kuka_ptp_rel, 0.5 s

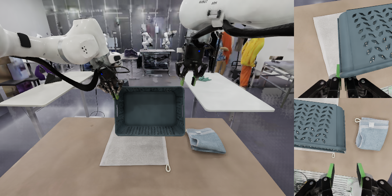R joints 13 -1 3 -90 3 93 10, 537 -231 373, 5 7 -100, 12 -99 -6, 45. L joints -24 -1 -4 -103 -3 118 -16, 554 112 297, 21 -17 -96, -16 -98 14, 4. Camera -65 -57 582, 90 2 -43, 2 -100 0

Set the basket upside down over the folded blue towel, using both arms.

R: PTP_REL {A1 0.44, A2 -0.26, A3 0.40, A4 -8.21, A5 -0.47, A6 7.72, A7 -0.10}
R: GRIP(44.1)
L: GRIP(0.2)
